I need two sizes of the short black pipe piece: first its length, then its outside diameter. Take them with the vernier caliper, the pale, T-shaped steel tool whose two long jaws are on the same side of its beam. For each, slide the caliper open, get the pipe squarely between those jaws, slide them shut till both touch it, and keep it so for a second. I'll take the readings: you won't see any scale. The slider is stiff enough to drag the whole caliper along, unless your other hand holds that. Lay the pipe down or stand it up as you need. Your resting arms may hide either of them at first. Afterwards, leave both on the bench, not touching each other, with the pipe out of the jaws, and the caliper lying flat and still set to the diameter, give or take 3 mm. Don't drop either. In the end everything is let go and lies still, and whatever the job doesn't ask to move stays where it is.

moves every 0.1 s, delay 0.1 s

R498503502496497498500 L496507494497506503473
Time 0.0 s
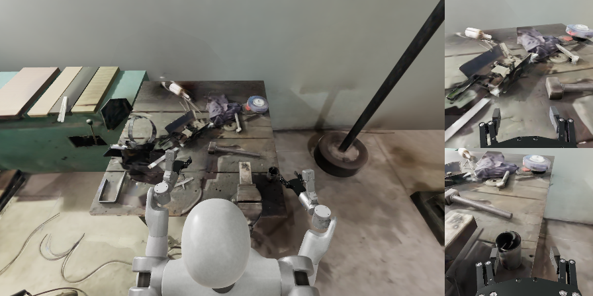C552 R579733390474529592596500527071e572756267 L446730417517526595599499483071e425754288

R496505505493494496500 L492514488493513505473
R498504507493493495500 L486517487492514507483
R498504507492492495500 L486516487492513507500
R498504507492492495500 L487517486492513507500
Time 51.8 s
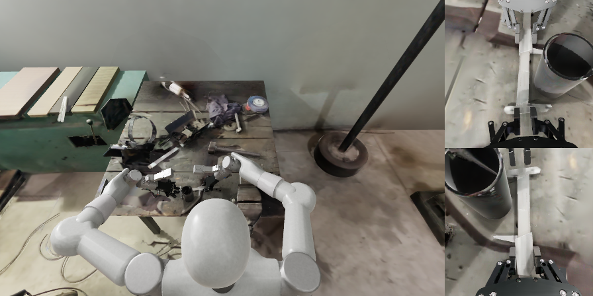C552 R470770390439579493488500599024e568699342 L438768385569571514520500402007e381685307

L501506500
L500505500
R498499497 L500504500
R498498495 L500504500
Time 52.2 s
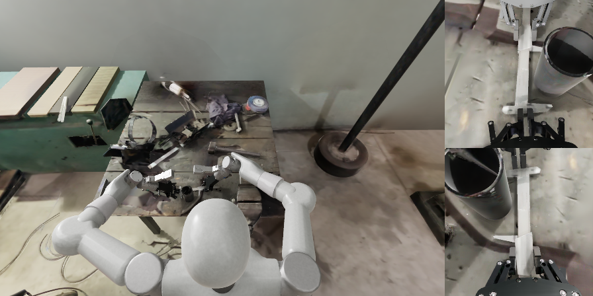C552 R469770390439579493488500599024e568699342 L438770385569571514521500402005e381686307

R494498495 L501502500
R491499499
R488499499
R487498499
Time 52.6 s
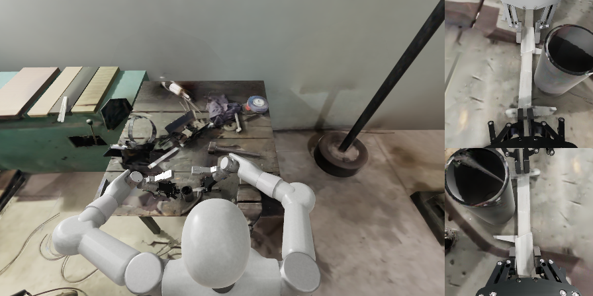C552 R467770389439579493488500599024e567699342 L438770385569571514521500402005e381686308

R486498499
R486499499
R487499498
R489498498
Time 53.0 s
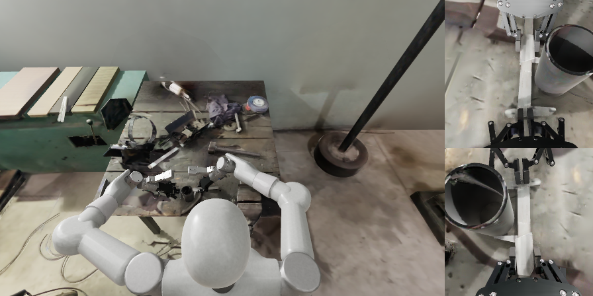C552 R463770389440579493489500599024e563699343 L438770386569571515521500402005e381686308

R491498498
R492498498
R491498497
R491498497
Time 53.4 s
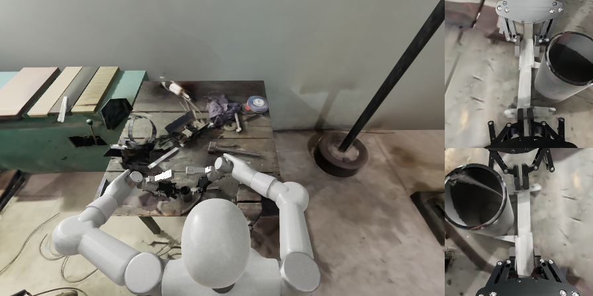C552 R461770389440580494489500599024e561699343 L438770386569571515521500402005e381686308

R491498497
R491498497
R491498496
R492498496
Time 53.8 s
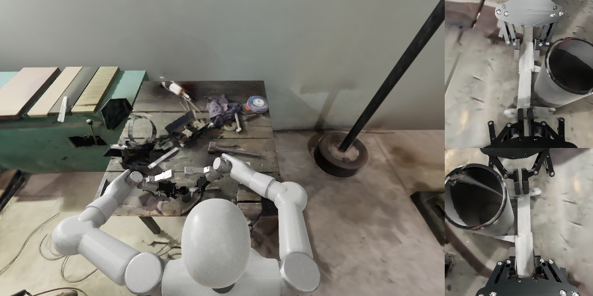C552 R460770389440580494489500599024e560699343 L438770386569571515521500402005e381686308

R493498496
R493498496
R493498496
R493498496
R493498496
R493498496
R493498496
R493498496
R493498496
R493498496
R493498496
R493498496
R493498496
R493498496
R493498496
R493498496
R493498496
R493498496
R493498496
R497498499
R500499502
R499499507 L495489499
R498499512 L489479499
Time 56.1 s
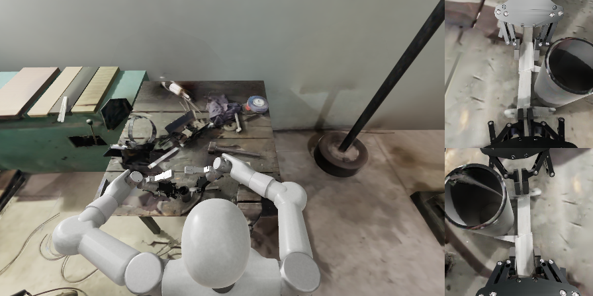C552 R459770390439579493488500599024e559699343 L438770385569571513520499402004e380685307

R499499514500502500490 L483470502
R500499515500503500490 L482467502
R501499511 L487475503
R501499508501503500490 L488479503
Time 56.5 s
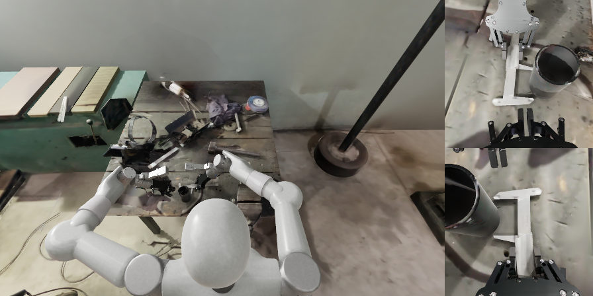C552 R459770395439579494491500600024e556699343 L432759384569571514520499402004e379683303

R500499507501503500490 L488479502
R501499506500503501490 L488480503
R501499506 L490483503
R501499505500502500490 L491486502
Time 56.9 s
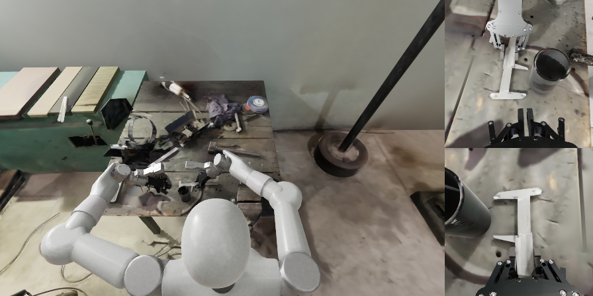C552 R460770397439579497495500600024e555700343 L429752384569571513520499402004e378682301

R501499505 L492488502
R500499503 L494493502
R501499504500502500490 L496496503
R501499506500503500490 L497497502
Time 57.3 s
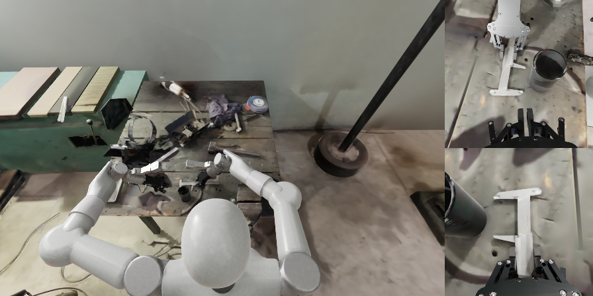C552 R460770398439579499497499600024e555700343 L428750384569571514520499402004e377681300

R501500508500503500490 L497497502
R501500508500503501490 L497497502
R501500507500503501490e499506499 L498498502
R501500504 L498499501
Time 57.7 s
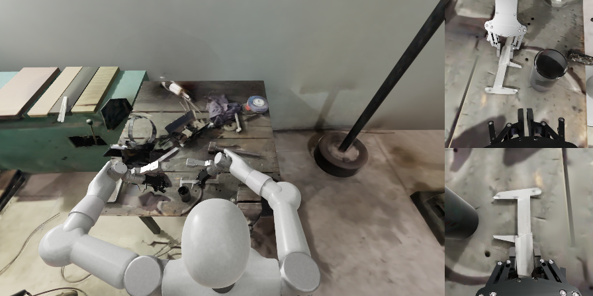C552 R460770401439579502501499600024e555700343 L427750384569571514520500402004e377681300

hold
hold
hold
hold
R501499501500501500527 L500500500500500500540
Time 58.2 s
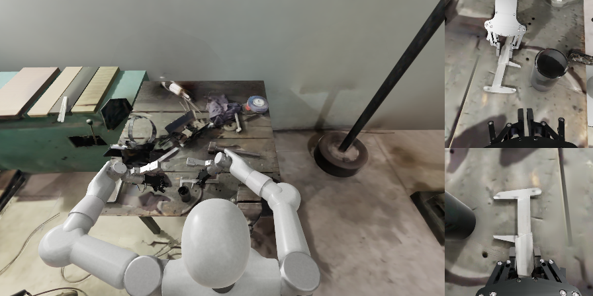C552 R460770402438579502502499600024e555701343 L427750384569571514520500402004e377681299

R501500501500501500527 L500500500500500500540
R500500500500500500522 L500500500500500500532
R500500500500500500506 L500500500500500500513
hold
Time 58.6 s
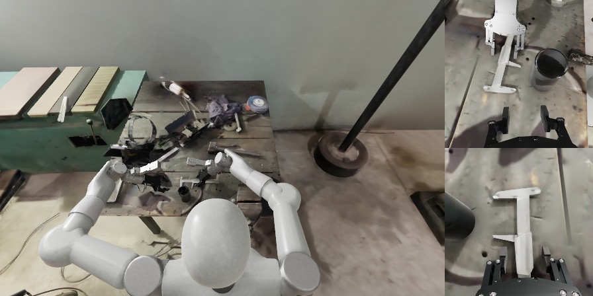C552 R460770402438579502502499600049e555701343 L427750384569571514520500402048e377681299

hold
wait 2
R503489500
R505477499
R510470501
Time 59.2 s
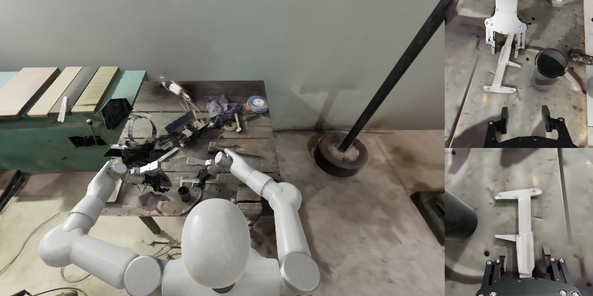C552 R461766401439579502502500600049e557699343 L427750384569571514520500402049e377681299

R512473501
R511479502
R509483501
R508486500
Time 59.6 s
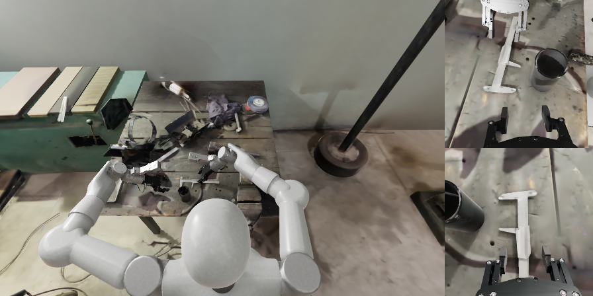C552 R465757401438579502502499600049e562695343 L427750384569571514520500402049e377681299

R507488501
R506490501
R505492500
R504493500
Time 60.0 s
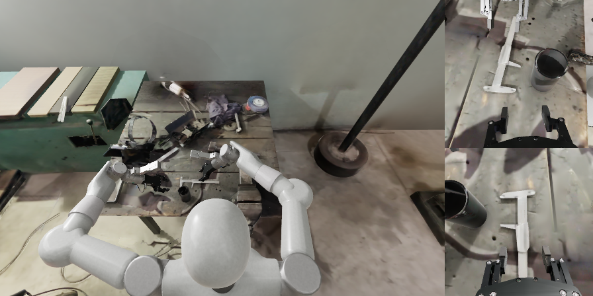C552 R467753401438579502502499600049e564693343 L427750384569571514520500402049e377681299

R504493500
R504493500 Le501494501
R504493500 Le501494501
R503495500
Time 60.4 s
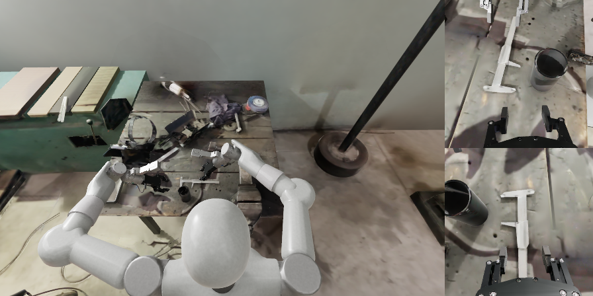C552 R469751401438579502502499600049e566692343 L427749384569571514520500402049e377680300

R501498500
hold
hold
hold
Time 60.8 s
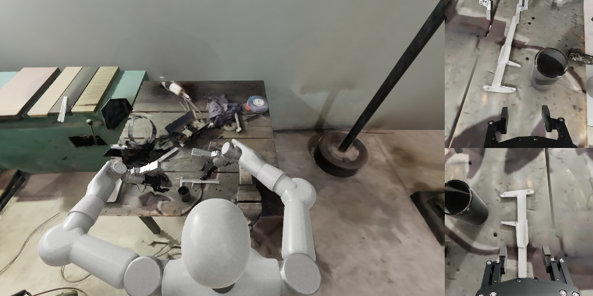C552 R469750401438579502502499600049e566692343 L427750384569571514521500402049e378680300

hold
hold
hold
hold
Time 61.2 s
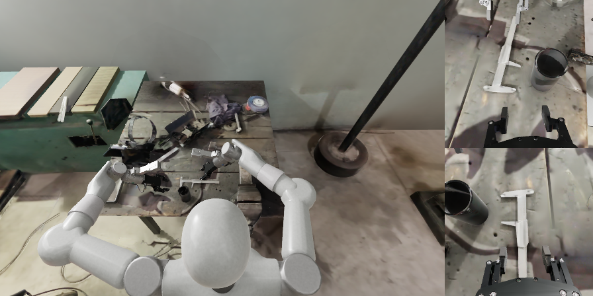C552 R469750401438579502502499600049e566692343 L427750384569571514520500402049e378680300

hold
hold
hold
hold
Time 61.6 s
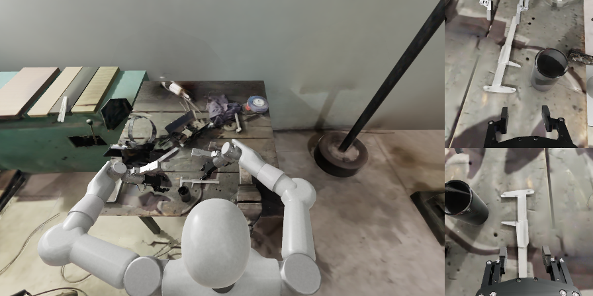C552 R469750401438579502502499600049e566692343 L427750384569571514520500402049e378680300

hold
hold
hold
hold
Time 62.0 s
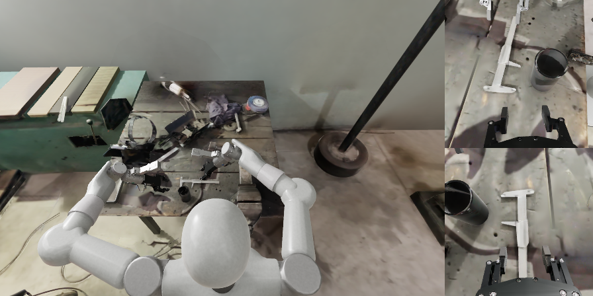C552 R469750401438579502502499600049e566692343 L427750384569571514520500402049e378680300

hold
hold
hold
hold
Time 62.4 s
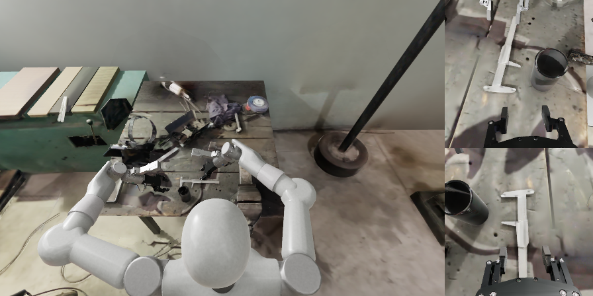C552 R469750401438579502502499600049e566692343 L427750384569571514520500402049e378680300

done
